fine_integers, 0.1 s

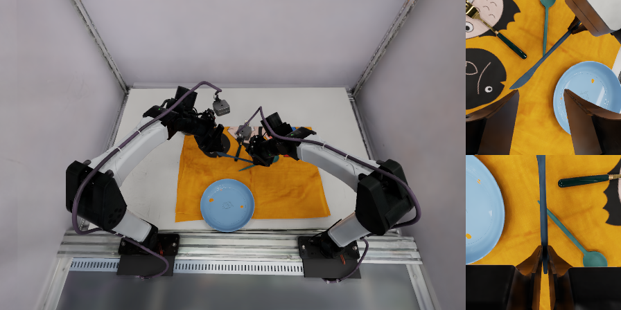R 282 -56 108, 20 57 -80, 94 -35 -1, 7. L 308 74 189, 18 -74 -65, -87 -43 24, 54. Camera -111 16 850, 49 1 -87, 2 -100 0
28160,-5606,10823,-21948,-15247,-7251,657,30845,7424,18872,21041,-11595,7521,5437

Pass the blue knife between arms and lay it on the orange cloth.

28524,-4603,11775,-19562,-16920,-6993,0,30098,6385,18948,19249,-13169,8377,5444
